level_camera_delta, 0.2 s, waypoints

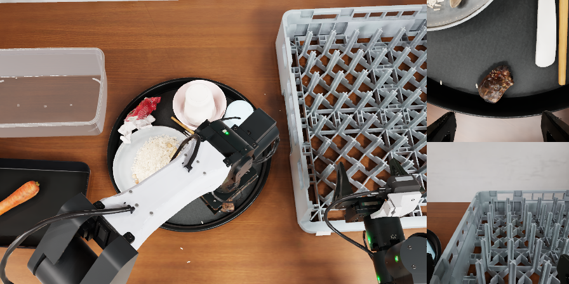R 274 706 226, -9 6 99, 100 3 9, 94. L 23 801 211, 2 100 2, 75 -3 66, 63. Camera 888, 0 93 36, 100 0 0

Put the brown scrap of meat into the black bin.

R500500500500500500500 L502520495498502503499
